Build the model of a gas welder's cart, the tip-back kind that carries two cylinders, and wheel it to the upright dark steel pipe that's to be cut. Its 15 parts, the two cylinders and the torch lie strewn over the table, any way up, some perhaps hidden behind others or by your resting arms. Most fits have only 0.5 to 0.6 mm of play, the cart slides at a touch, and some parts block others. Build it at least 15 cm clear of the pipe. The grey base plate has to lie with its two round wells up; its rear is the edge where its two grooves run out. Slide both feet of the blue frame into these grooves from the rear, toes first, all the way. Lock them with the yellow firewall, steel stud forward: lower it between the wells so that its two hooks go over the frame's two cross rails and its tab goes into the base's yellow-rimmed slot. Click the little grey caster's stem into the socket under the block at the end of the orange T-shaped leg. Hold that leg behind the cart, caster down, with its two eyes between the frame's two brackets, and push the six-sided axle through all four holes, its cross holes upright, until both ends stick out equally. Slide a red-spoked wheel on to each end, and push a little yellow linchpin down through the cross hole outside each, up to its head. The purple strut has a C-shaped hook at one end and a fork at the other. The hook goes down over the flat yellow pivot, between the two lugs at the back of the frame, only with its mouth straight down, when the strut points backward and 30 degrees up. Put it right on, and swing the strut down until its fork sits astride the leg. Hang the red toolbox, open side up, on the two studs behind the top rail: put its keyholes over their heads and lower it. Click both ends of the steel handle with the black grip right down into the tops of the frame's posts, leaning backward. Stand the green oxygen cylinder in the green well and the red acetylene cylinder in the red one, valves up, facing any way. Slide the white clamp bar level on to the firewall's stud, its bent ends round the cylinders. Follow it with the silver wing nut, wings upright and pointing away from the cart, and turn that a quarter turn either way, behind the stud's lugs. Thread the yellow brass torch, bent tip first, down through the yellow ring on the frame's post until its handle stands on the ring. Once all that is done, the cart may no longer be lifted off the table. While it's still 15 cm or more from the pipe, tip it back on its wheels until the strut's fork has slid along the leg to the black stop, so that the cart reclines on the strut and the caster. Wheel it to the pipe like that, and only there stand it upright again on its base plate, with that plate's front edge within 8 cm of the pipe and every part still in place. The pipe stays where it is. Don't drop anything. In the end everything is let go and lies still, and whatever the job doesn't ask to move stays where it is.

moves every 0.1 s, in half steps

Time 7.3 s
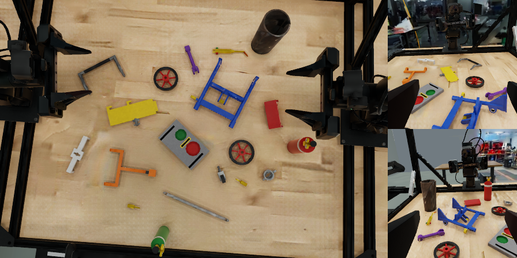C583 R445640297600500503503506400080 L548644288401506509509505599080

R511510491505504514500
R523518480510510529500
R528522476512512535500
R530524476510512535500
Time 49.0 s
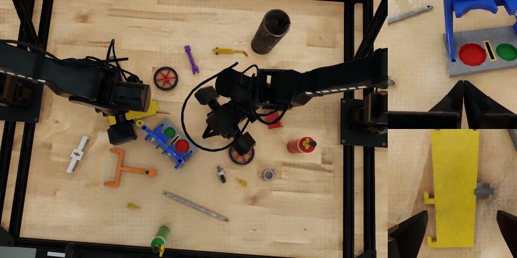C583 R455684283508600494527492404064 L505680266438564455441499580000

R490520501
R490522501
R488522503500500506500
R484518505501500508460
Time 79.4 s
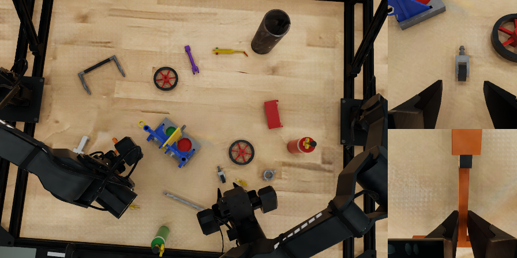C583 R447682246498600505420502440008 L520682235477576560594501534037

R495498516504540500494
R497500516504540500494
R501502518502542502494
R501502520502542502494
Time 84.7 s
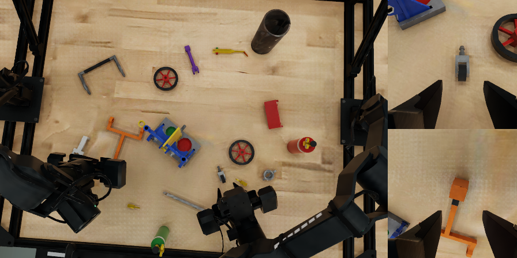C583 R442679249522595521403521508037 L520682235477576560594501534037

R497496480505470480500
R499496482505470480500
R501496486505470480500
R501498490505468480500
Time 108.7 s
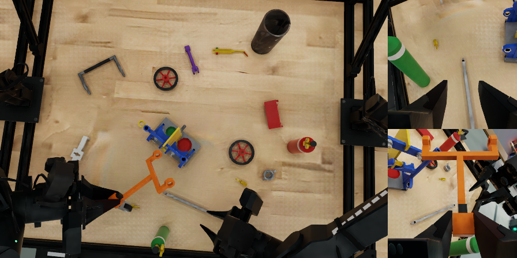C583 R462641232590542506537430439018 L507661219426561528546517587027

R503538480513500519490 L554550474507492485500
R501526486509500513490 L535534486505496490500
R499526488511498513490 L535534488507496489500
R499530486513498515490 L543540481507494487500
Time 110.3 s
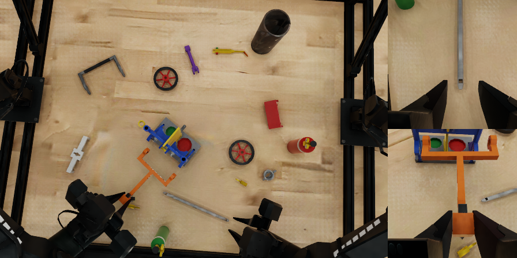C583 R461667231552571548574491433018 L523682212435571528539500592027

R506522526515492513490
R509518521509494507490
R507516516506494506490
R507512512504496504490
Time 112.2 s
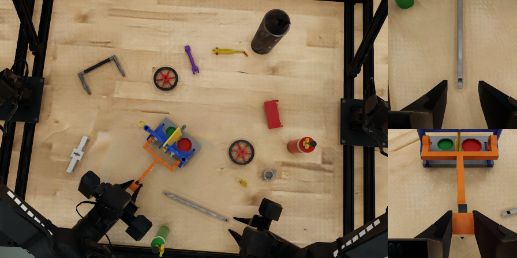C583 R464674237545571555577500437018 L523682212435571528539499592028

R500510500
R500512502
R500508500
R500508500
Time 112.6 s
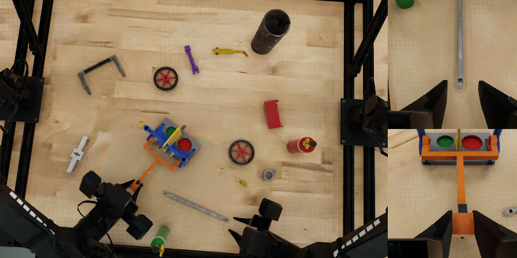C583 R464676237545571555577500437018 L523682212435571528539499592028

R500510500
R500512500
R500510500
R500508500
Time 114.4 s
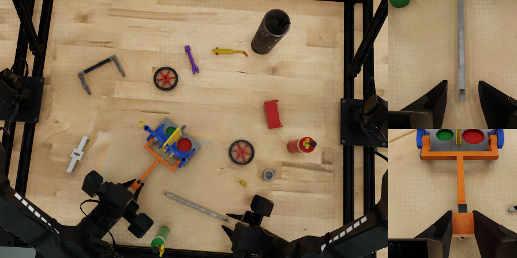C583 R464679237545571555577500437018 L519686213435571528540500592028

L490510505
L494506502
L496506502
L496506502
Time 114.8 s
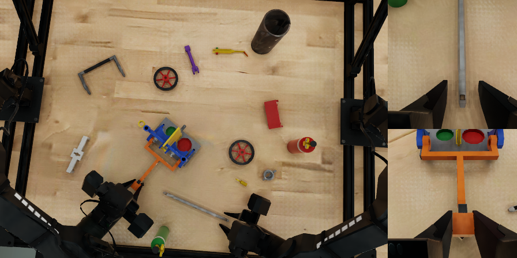C583 R464679237545571555577500437018 L518688214435571528540500592028

L494508502
L492508505
L494506502
L496502502502500500472
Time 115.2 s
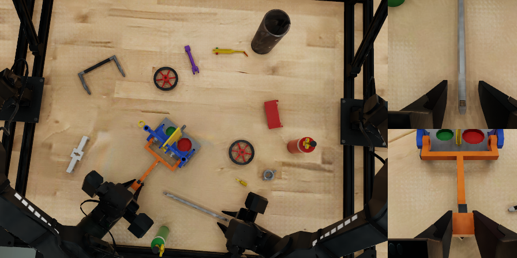C583 R464679237545571555577500437018 L517689214435571528540500592022

L500502502502500500472
L500500498500500500484
L500500500500502500495
L500498500500500500495
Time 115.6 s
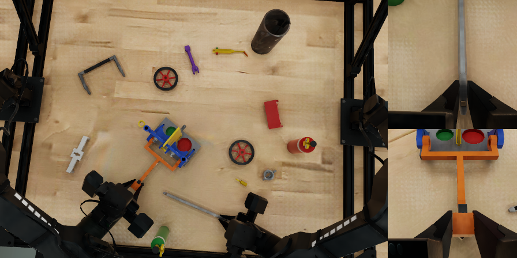C583 R464679237545571555577500437018 L517689214436571529540499592007

L500500500500500500495
hold
hold
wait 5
L502482502500502500495
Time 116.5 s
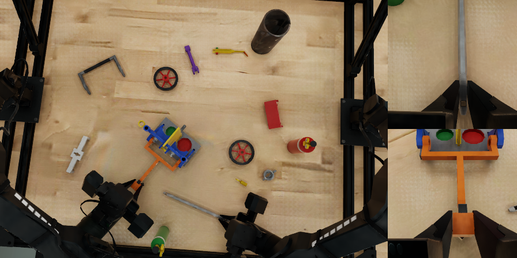C583 R464679237545571555577500437018 L517689214436571529540499592007

L506464504500504500495
L523460510500520500495
L537468514498530500495
L529482512498524500495
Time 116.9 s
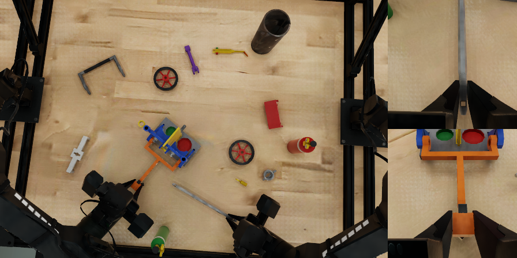C583 R464679237545571555577500437018 L521682216439571536550499586007

L525480518498524500495
L532472528498530500495
L524484522500524500495
L505502510500508500495
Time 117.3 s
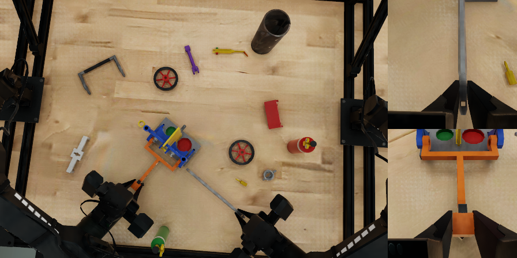C583 R464679237545571555577500437018 L526679220446571545564500576007

L494510504
L496510504
L496508504
L496510504
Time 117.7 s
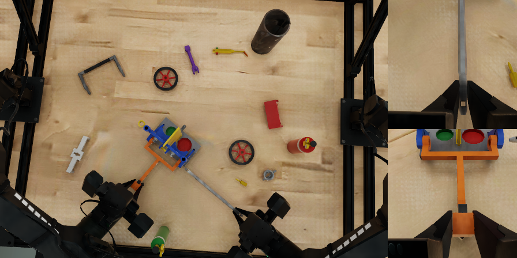C583 R464679237545571555577500437018 L525680221446571545564500577007

L498510504
L500506502
hold
hold
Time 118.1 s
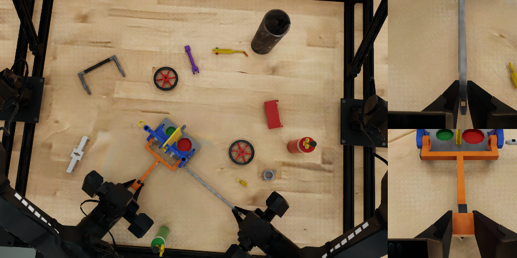C583 R464679237545571555577500437018 L525681221446571545564500577007

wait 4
L496498502
L494498506
L494498506
L494498504
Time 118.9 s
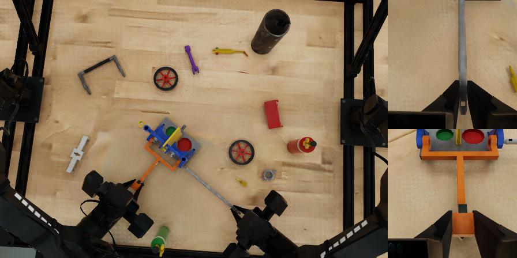C583 R464679237545571555577500437018 L524681222446571545564500577007

L494500506
L492500507
L494500506
L492500507
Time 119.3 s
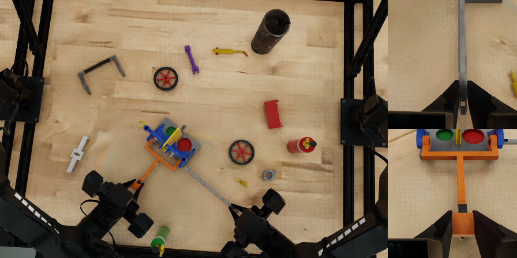C583 R464679237545571555577500437018 L523681223446571545564500577007

L492500507
L492500507
L494498506
L494500506
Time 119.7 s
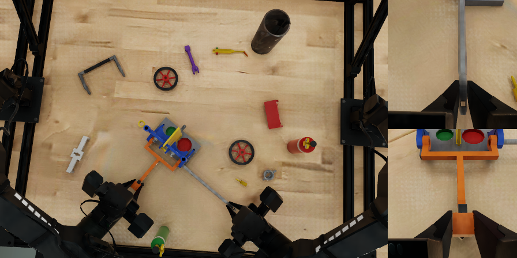C583 R464679237545571555577500437018 L521681224446571545564500577007

L492500507
L493500509
L494500506
L494498504
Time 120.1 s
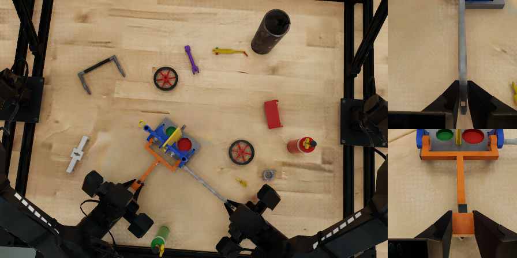C583 R464679237545571555577500437018 L520681225446571545564500577007

L492500505
L492500507
L494500506
L494500506
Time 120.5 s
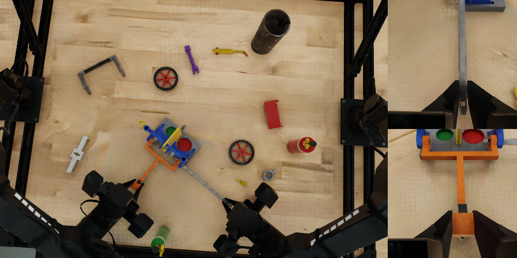C583 R464679237545571555577500437018 L519681226446571545564500577007

L492498507
L492500507
L492500507
L492500507
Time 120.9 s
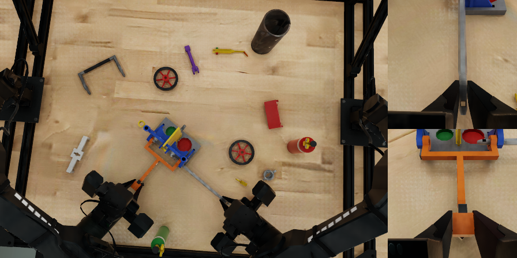C583 R464679237545571555577500437018 L517681227446571545564500577007

L494500504
L492500507
L494498506
L494500506
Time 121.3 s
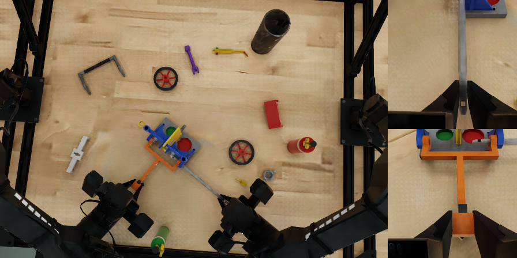C583 R464679237545571555577500437018 L516681228446571545564500577007

L494500506
L492500507
L494500506
L492500507
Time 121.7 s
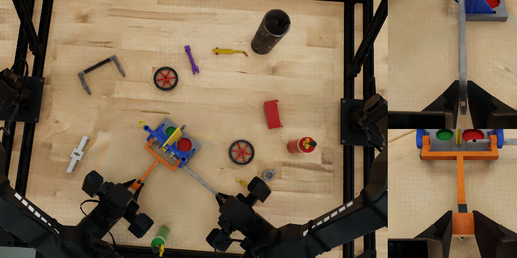C583 R464679237545571555577500437018 L514681230446571545564500577007

L492500507
L492500507
L494500506
L494498506
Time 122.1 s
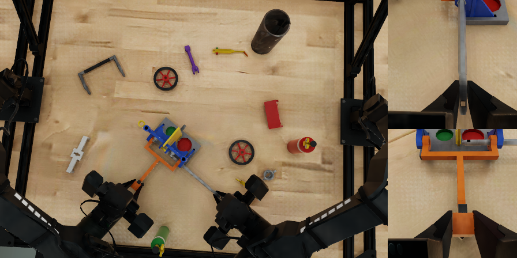C583 R464679237545571555577500437018 L513681231446571545564500577007

L494500506
L492500507
L492500507
L492498507
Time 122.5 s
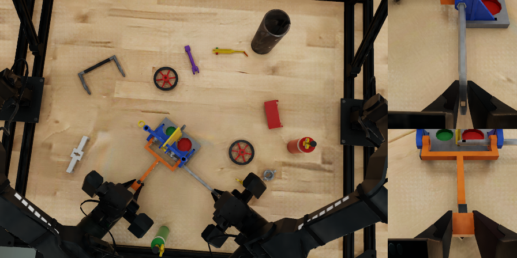C583 R464679237545571555577500437018 L512681232446571545564500577007

L492500507
L492500507
L494498504
L492500507
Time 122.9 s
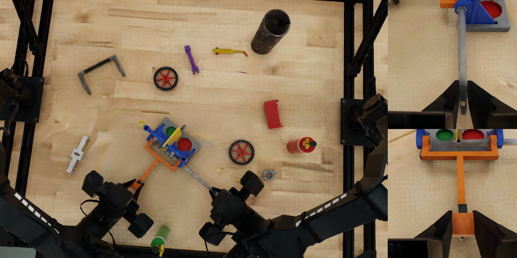C583 R464679237545571555577500437018 L511681233446571545564500577007

L492500507
L492500507
L494500504
L492500507
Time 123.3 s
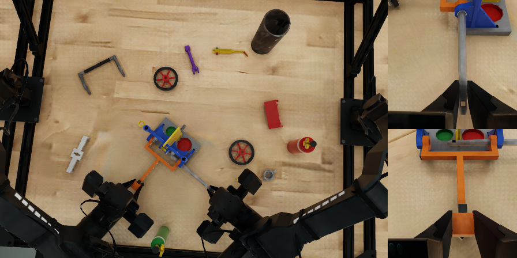C583 R464679237545571555577500437018 L509681234446571545564500577007

L492498507
L490498507
L492500505
L492500507
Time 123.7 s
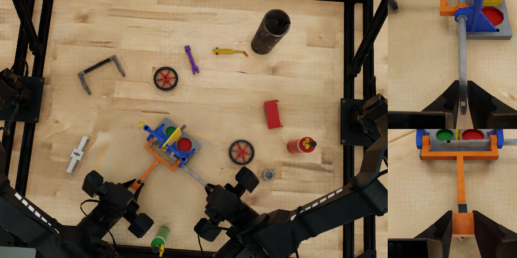C583 R464679237545571555577500437018 L508681235446572545564500577007

L492498507
L492500507
L494500504
L492500507
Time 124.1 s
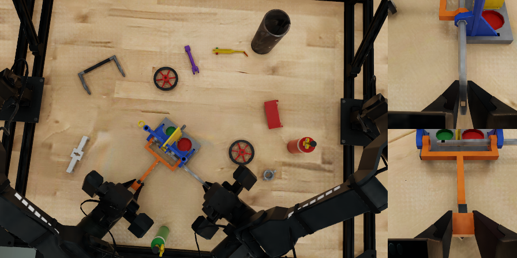C583 R464679237545571555577500437018 L506681236446572545564500577007

L492500507
L492498507
L492498507
L492500507
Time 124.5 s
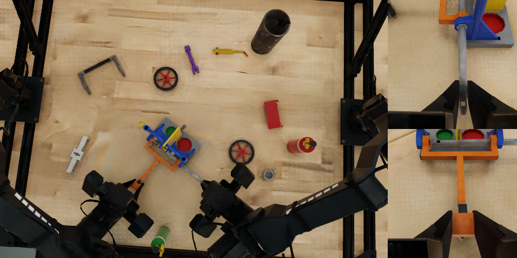C583 R464679237545571555577500437018 L505681237446572545564500577007

L492500507
L492500507
L494500504
L492500505
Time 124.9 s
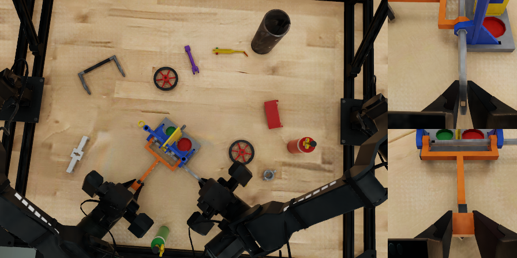C583 R464679237545571555577500437018 L504681239446572545564500577007

L492500507
L492500507
L494500504
L492500507
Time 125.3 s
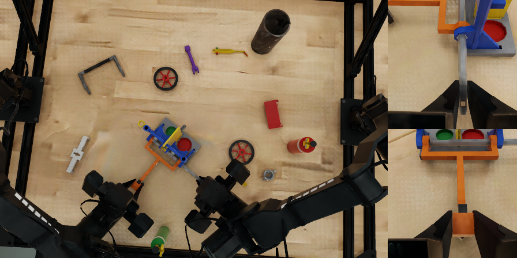C583 R464679237545571555577500437018 L502681240446572545564500577007

L492498507
L492500507
L492500507
L490500507
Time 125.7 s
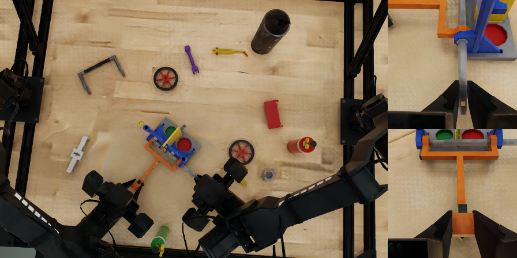C583 R464679237545570555577500437018 L501681241446572545564500577007

L492500507
L492498507
L492500507
L492500507
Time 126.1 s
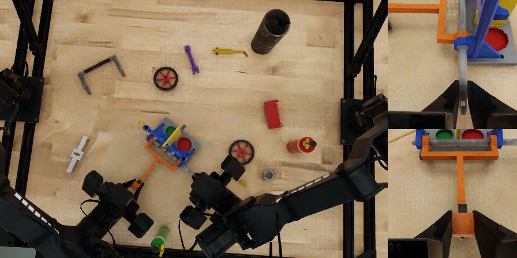C583 R464679237545571555577500437018 L499681242446572545564500577007

L492500507
L492500507
L492500507
L492500507
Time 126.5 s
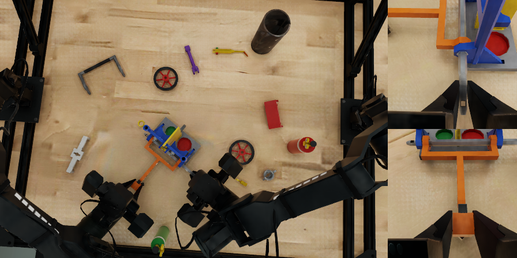C583 R464679237545571555577500437018 L498681243447572545564500577007

L492500507
L492500507502502500494
L494498504
L492498505
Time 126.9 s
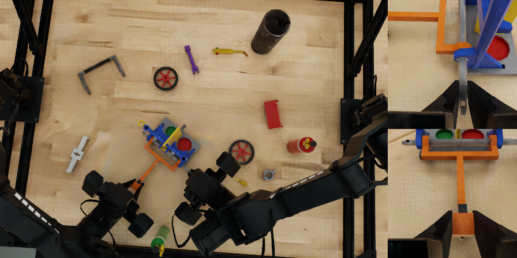C583 R464679237545571555577500437018 L497681244447572546564499577007

L492500507
L491500509
L492498507
L492498507
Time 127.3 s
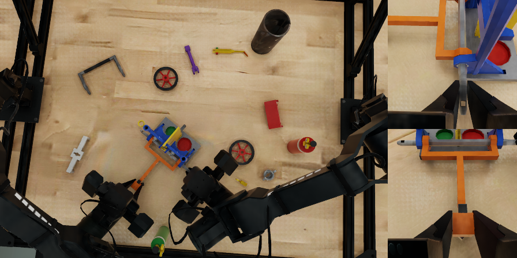C583 R464679237545571555577500437018 L495681245447572546564499577007

L492498507
L490500507
L492500505
L496498504
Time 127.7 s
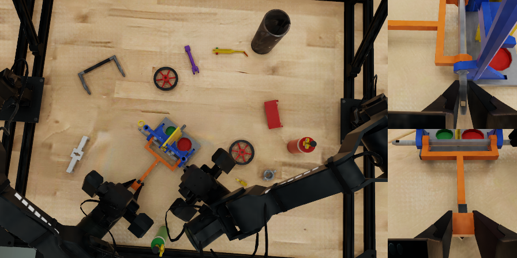C583 R464679237545571555577500437018 L494681246447572546564499576007

hold
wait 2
R500500500500502500514
R500500500500502500513
R498500500500500500511
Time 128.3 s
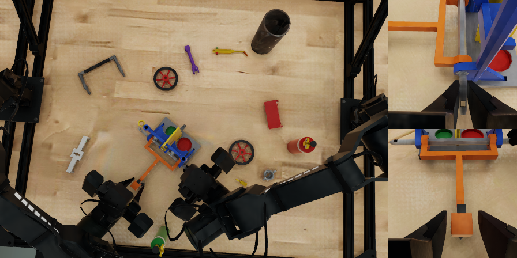C583 R464680237545571554577500436029 L494681246447572546564499576007

hold
hold
hold
hold
R491486489
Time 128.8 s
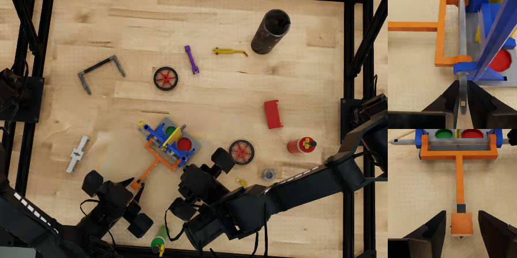C583 R464679237545571554577500436030 L494681246447572546564499576007

R483470479
R479446491498502502540
R483430509498504502540
R495422544496506504537
